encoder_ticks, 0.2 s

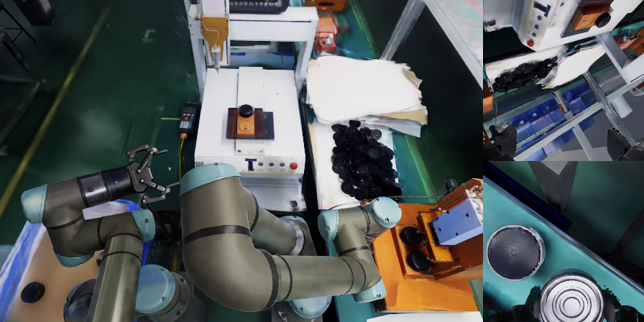R joints 11 -120 155 -125 -91 -24, 166 -391 43, -1 0 -100, 82 57 0, 61. L joints 103 -127 148 -161 -155 70, 276 159 369, 52 -81 -27, 79 34 51, 87. Camera -107 -27 993, 54 0 -84, 2 -100 1
2171,679,3810,622,1014,1779,61,3219,603,3731,210,282,2841,87

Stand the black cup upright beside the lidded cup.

2170,715,3828,569,1015,1777,21,3219,603,3731,210,282,2841,88
